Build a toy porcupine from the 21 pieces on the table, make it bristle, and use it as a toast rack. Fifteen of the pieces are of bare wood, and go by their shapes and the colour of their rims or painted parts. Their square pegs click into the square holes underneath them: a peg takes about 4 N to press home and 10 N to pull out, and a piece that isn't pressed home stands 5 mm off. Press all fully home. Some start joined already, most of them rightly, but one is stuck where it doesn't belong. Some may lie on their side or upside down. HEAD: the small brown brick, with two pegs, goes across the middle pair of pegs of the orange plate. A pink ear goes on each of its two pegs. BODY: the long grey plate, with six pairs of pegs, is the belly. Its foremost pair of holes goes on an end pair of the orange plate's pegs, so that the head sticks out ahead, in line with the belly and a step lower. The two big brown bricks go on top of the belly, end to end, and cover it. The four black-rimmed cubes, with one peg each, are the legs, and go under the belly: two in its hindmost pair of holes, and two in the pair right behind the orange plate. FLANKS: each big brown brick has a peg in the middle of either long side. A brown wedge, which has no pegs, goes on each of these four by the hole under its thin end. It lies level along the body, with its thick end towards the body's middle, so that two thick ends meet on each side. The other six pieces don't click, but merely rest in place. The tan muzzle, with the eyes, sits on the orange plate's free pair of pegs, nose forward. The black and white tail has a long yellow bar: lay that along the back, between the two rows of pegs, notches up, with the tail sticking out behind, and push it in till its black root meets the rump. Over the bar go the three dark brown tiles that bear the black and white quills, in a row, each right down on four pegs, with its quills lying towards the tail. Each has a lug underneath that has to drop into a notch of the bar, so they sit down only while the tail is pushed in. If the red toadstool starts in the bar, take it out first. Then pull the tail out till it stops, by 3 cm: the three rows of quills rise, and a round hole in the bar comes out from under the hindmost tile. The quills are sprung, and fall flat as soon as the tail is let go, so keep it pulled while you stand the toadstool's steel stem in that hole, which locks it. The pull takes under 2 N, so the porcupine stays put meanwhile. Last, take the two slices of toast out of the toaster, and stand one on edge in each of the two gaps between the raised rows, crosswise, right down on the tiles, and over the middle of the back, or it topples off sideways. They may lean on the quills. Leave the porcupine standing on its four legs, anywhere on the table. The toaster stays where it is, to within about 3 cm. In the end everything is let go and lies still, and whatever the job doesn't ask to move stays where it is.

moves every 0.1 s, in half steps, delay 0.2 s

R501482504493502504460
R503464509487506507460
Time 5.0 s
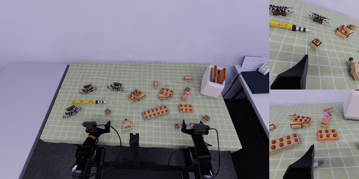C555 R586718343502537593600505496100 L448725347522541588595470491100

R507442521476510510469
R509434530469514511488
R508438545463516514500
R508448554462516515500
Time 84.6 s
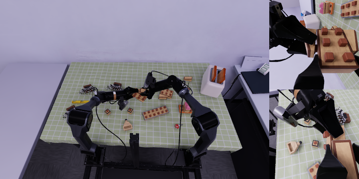C555 R508693385427567514524506597043 L500708387592528527470595505063

hold
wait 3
R499486499
R500472497
R500458497
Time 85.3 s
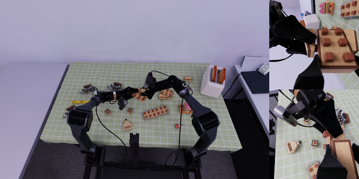C555 R508693385427567514524505597043 L500708387592528527470595505063

R499448493
R497462491
R497480491
R497492494
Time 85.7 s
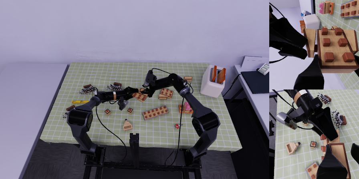C555 R508687385427567516524503597043 L500708387592528527470595505063

R499494496
R499494496497498500460
R499494496497498500460
R497496497497498500473
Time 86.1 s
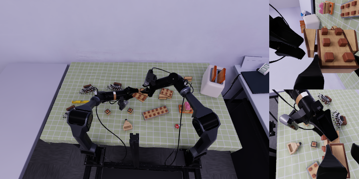C555 R508686385427567516524504597035 L500709387592528527470595505063

R499500499499500499493
hold
hold
hold
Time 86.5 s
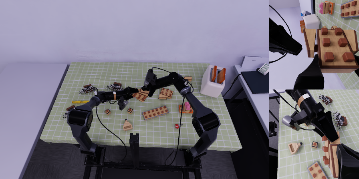C555 R508685384427567515524504597000 L500709387592528527470595505063

R496512501 L500494500501500499490
R494522503 L501488499
R494532503496500499500 L504478499503502494490
R499540504494500497500 L507468499506502492490
R500542503494500494500 L509460497507502490490
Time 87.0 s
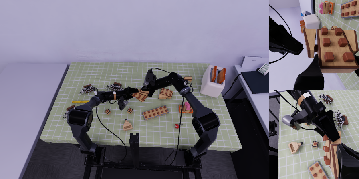C555 R508686384428568514523505597000 L500709387592528527470595505063

R500540500496500496500 L511452497509504489490
R501546499493498493500 L511444497509504486490
R503554497492498491500 L516436496510504485490
R503552497490498493500 L514436495510504485490
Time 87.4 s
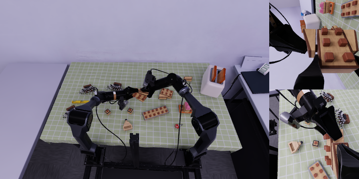C555 R507689384428568513523506597000 L500708387592527527470595505063

R503550497490498493500 L514438495510504485490
R503530500494500497500 L507458496507504490490
R503514500497500500500 L504474496506502494490
R503514500 L503474497504502493490
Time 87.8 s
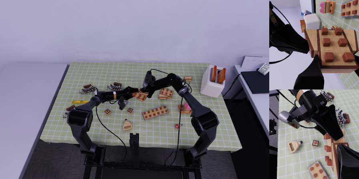C555 R507690384428569513523506597000 L501708387592527527470595505063

R501504501501502501500 L500484497503502497490
R500496503503502503500 L500494497501502499490
R500490503504502504500 L499500496500502500490
R500488503504502504500 L499502496
R501484501 L499502496
R503480500 L499500496
R506474500 L499500496
R506472500 L499500496
R507474499 L499500496
R507480499 L500500494
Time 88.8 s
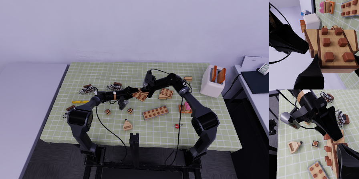C555 R507688384428568514523504597000 L500708387592527527470595505063

R506486500 L501500496
R506488500
R504490501
R504490501
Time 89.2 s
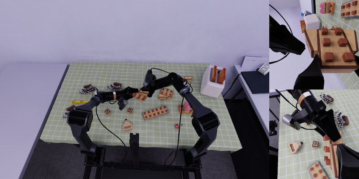C555 R507686384428568514523505597000 L500708387592527527470595506063

R504490501
R504492501
R503494500
hold
hold
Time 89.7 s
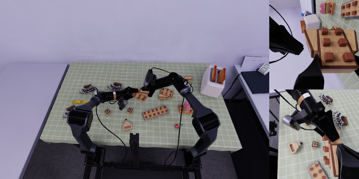C555 R508685384427567515523504597000 L500708387593527527471595506063

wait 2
R507492502 L504504496490496498490
R511486503500504500500 L509508492479492495490
R535494516499516499540 L510516487468486492490
R555506530499526499540 L514520486459482492490
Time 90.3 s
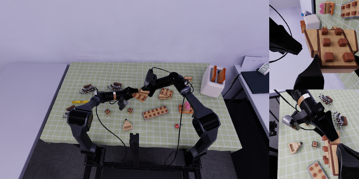C555 R509685384427567515524504597000 L500709386593527526471596503063

R570520541497532497540 L516520487456478492490
R574534548499534496540 L516520487455478491490
R574538548499536496540 L516520487455478491490
R574540548499534496524 L516520487455478491490
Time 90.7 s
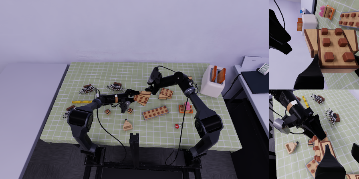C555 R517684388429567523535505593053 L503714382591530527475595480063

R573540546497534497508 L514520486455478491490
R573540546497534497500 L514522486456478489490
R573542546499534496500 L514524486455478491490
R574544548499534496500 L516524485455478491490
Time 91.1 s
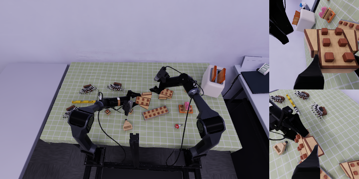C555 R528689395435568534552507585085 L506718378590533529482587454063

R574544548499532496500 L517526486455478491490
R573546546499532496500 L516528485455478491490
R571550548497532497500 L516530485453480492490
R571554548496532496500 L516534485453480492490
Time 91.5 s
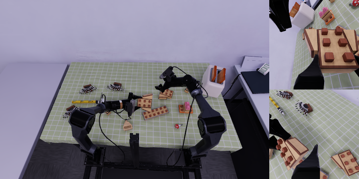C555 R539694402443569544566507575085 L509722374588536530492574433063

R574556548496532496500 L516536485453480492490
R573556546496532496500 L517536483453478492490
R574556545496532496500 L517536483453478492490
R574556545496532496500 L517538483452480494490
